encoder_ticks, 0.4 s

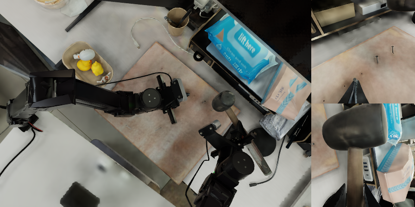R joints 2 77 41 8 -11 -76, 407 -252 144, 83 24 -51, 55 -21 81, 20. L joints -46 124 62 39 -12 -4, 407 -71 38, 76 -50 -42, -56 -83 0, 1. Camera 180 -122 1022, 14 11 -98, 64 -77 0
2074,2925,2513,2134,1919,1182,20,1528,3463,2749,2497,1911,2001,1

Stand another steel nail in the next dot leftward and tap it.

2074,2925,2513,2134,1919,1182,0,1530,3468,2748,2511,1906,2003,0
